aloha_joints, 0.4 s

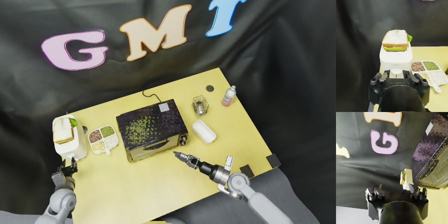R joints -94 13 33 131 139 -22 -12, 372 -85 359, 48 88 -6, 12 -13 -98, 80. L joints 119 -38 -60 -131 -77 25 -42, 414 459 171, 77 27 -58, 32 -95 -1, 39. Camera 67 -23 1338, 47 -3 -88, -3 -100 2
[2.081, -0.671, -1.046, -2.282, -1.345, 0.428, -0.727, 0.38, -1.637, 0.223, 0.580, 2.281, 2.432, -0.381, -0.206, 0.78]

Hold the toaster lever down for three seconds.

[2.209, -0.677, -1.172, -2.378, -1.405, 0.425, -0.755, 1.00, -1.637, 0.223, 0.580, 2.281, 2.432, -0.381, -0.206, 0.78]
